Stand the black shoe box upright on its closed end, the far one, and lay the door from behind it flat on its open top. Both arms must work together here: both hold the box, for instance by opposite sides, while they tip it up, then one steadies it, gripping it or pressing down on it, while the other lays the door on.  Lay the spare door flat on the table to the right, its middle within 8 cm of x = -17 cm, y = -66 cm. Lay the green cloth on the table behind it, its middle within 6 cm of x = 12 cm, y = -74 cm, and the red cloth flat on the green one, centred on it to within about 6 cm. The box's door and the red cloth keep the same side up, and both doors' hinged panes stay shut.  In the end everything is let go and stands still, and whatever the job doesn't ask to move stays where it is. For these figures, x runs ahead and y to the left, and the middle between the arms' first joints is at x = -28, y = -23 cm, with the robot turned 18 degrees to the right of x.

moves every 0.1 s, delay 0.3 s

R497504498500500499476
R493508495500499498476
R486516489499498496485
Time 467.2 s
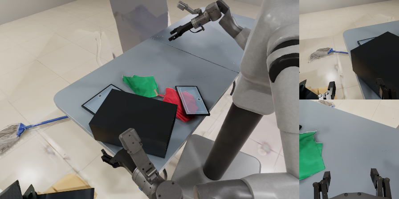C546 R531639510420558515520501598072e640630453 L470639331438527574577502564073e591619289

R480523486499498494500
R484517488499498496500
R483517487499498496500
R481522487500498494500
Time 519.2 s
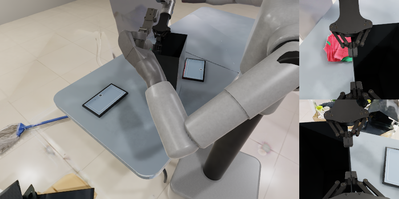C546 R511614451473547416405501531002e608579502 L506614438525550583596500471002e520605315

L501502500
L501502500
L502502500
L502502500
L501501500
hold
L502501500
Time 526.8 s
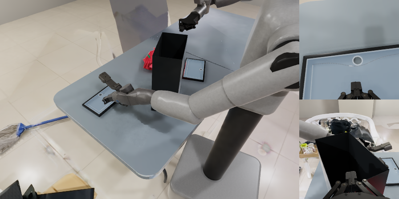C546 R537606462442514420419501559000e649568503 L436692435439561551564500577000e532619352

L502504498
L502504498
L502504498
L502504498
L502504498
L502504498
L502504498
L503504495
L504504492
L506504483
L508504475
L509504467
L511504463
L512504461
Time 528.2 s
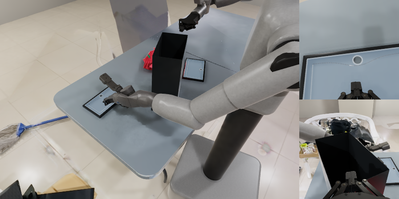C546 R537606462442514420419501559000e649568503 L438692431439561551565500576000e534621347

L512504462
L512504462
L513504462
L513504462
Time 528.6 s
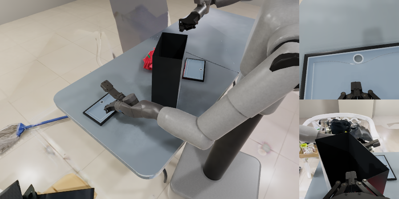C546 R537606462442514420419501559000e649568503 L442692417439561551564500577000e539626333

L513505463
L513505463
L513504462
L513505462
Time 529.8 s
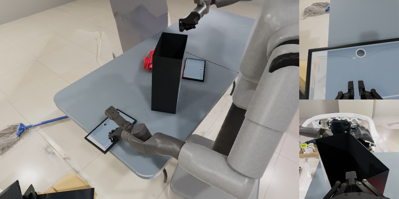C546 R537606462442514420419501559000e649568503 L454691377440563550564500577019e553623299

L471486526498499496514
L470488528497499495500
L469487528497499496500
L479488521
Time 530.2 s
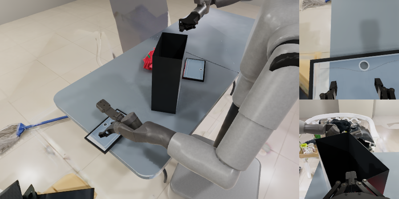C546 R537606462442514420419501559000e649568503 L447689382445571544562500578069e546624307

L483490517499500499500
L484493515498500498500
L483490518499500499500
L486491514499500499500
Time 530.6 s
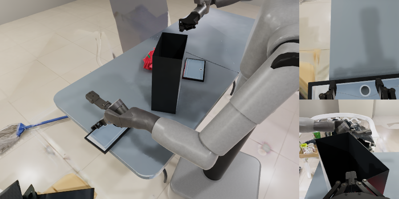C546 R537606462442514420419501559000e649568503 L438687389449577540561499579070e535622319

L489492512
L490492511500500500500
L491493510
L491492510500500500500
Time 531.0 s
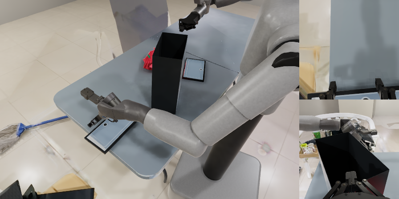C546 R537606462442514420419501559000e649568503 L433687393452580537560500580070e530619326

L491493509
L492492510500500500500
L494493508
L495492507
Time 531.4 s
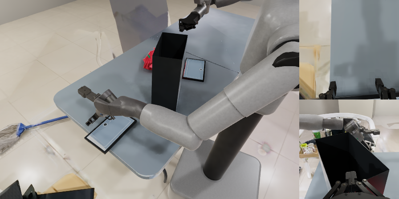C546 R537606462442514420419501559000e649568503 L431687395453581535560500580070e527617330

L496494505
L497494506
L497494506
L497493506
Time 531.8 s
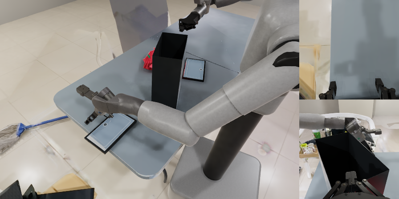C546 R537606462442514420419501559000e649568503 L430686396454582534559500581070e525616332

L498494504
L499496503
L499498501
hold
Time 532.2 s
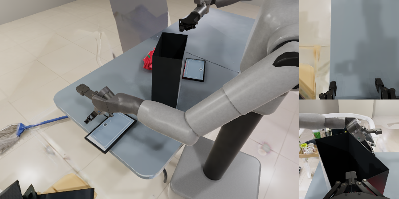C546 R537606462442514420419501559000e649568503 L430685397454582535560500580070e525615332

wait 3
L502510492502500503500
L505521484504499507500
L511529481502498503500
L512525487500498499500
L517513484500495500500
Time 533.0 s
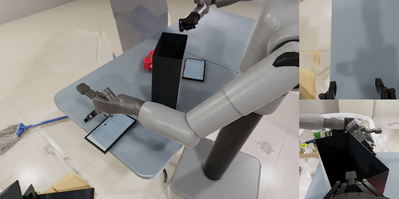C546 R537606462442514420419501559000e649568503 L429686397450578538560500580070e527617330

L526508477500491499500
L520506484500495499500
L519504484500495499500
L524502477500492500500
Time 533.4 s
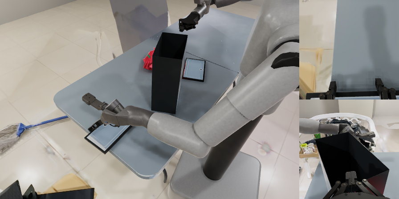C546 R537606462442514420419501559000e649568503 L434693390446576535555500584070e534622325

L521504482499494499500
L523505483499494498500
L527501481500491499500
L523504487500494499500
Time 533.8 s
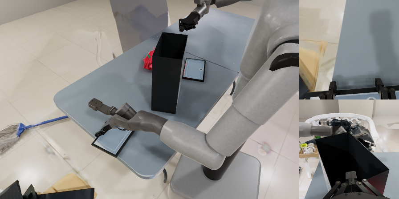C546 R537606462442514420419501559000e649568503 L442693383443576530546500589070e544627319

L525505488501494499500
L529502482500491500500
L524504487500494499500e529508501
L525504489501493499500e530507504
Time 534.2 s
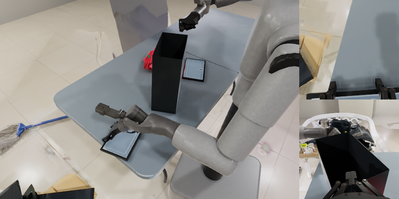C546 R537606462442514420419501559000e649568503 L450693377440577524537500593070e554630316

L530502486501490499500
L525504490500494498500
L525503491500494499500
L531501487500490500500
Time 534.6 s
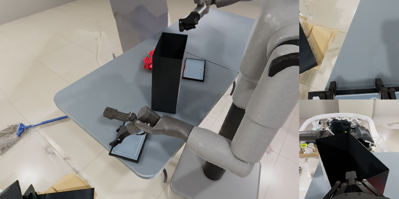C546 R537606462442514420419501559000e649568503 L459693371437576517526500597070e566633316

L526504492500493499500
L526503492500493499500
L531501489500491500500
L526504494500494499500
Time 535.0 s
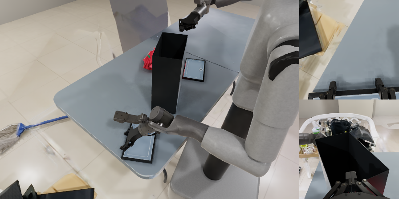C546 R537606462442514420419501559000e649568503 L470694367436576510515500599070e578634317

L526503494500494498500
L532501493500491499500
L526502496500493499500
L528503498500494499500e516494492
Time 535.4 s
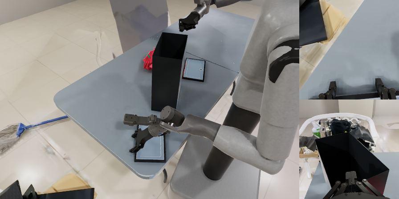C546 R537606462442514420419501559000e649568503 L479694363436577503504500600070e588634318

L533501495500491500500e519492489
L527503497500495499500
L513494499
L503482498499501500500
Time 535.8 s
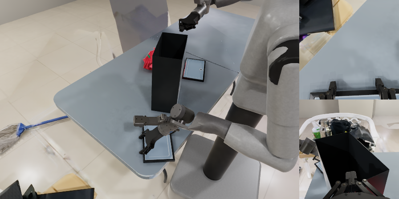C546 R537606462442514420419501559000e649568503 L490693361436576495492500600070e596632319

L504481490497505504469e500491472
L508485482496509507469e503484456
L513493476493511507480
L514498479493510507500
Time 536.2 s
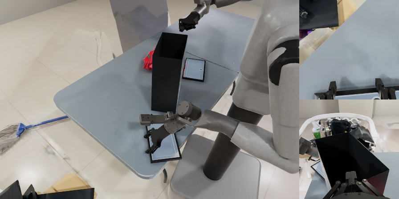C546 R537606462442514420419501559000e649568503 L494689359435576493490500600064e600630315

L513501482494509505500
L509502490497506502500
L507501491498504502500
L506499491498504503500
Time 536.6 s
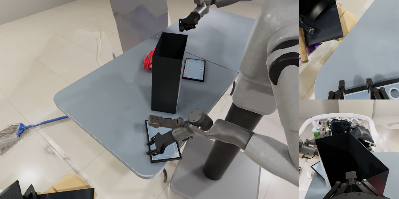C546 R537606462442514420419501559000e649568503 L497685351426567497503508600039e602622299

L506500490497505503500
L505501492497504502500
L505501492498503501500
L505501493498503502500
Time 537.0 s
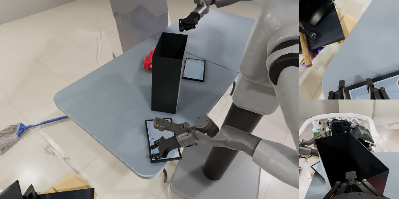C546 R537606462442514420419501559000e649568503 L500685348423564500509511599039e603617293

L504500493498503502500
L506502494498503501500
L504502495
L503502497
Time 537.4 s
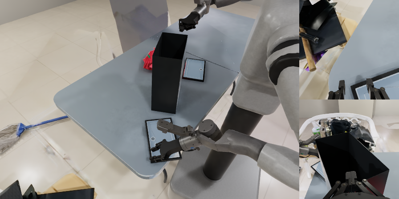C546 R537606462442514420419501559000e649568503 L501684345421561502513514598039e603614289

L501502499
L501502499
L501502500
hold
